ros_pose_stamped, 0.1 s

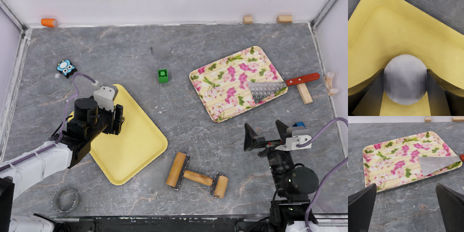R 291 -281 138, 99 13 -1, 13 -99 -6, 85. L 363 174 29, 72 -26 -65, -34 -94 0, 55. Camera 64 -39 817, 35 2 -94, 0 -100 -2
right_pose: {position: {x: 0.2909, y: -0.2811, z: 0.1376}, orientation: {x: -0.712, y: -0.026, z: -0.699, w: 0.065}}
right_gripper: {position: 0.0846}
left_pose: {position: {x: 0.3633, y: 0.1745, z: 0.0288}, orientation: {x: 0.893, y: -0.157, z: 0.415, w: 0.072}}
left_gripper: {position: 0.0547}

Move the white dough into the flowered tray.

right_pose: {position: {x: 0.2909, y: -0.2811, z: 0.1378}, orientation: {x: -0.712, y: -0.026, z: -0.699, w: 0.065}}
left_pose: {position: {x: 0.3634, y: 0.1744, z: 0.0375}, orientation: {x: 0.893, y: -0.157, z: 0.415, w: 0.072}}
left_gripper: {position: 0.0140}
